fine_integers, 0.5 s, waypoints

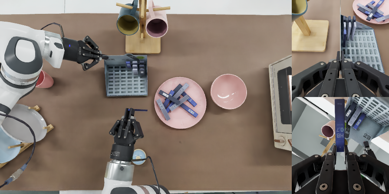R 466 54 185, 97 -16 -19, 3 84 -55, 18. L 683 157 131, 1 -77 -63, -100 -1 0, 3. Camera 439 -1 854, 12 0 -99, -1 -100 0
46561,5409,18523,-3821,17482,-5455,1772,68287,15733,13081,17071,-16860,8083,324

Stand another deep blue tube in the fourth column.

60378,8172,21553,-259,16506,-17,26,68203,16028,12687,17083,-16920,7883,13
